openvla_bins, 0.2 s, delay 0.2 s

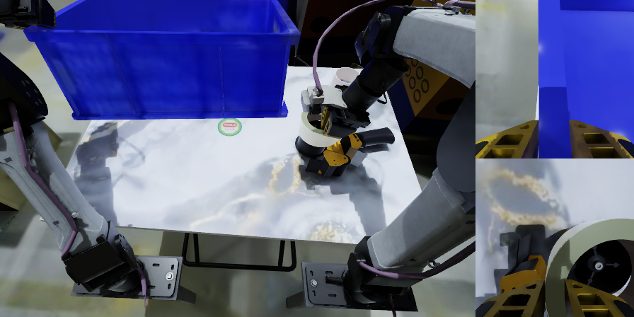R 205 -66 559, -30 52 80, 0 -84 55, 13. L -412 -286 520, 5 1 100, 100 -5 -5, 21. Camera 562, -1 -54 -84

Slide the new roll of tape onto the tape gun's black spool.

128 128 128 128 128 128 0 128 128 128 128 128 128 0
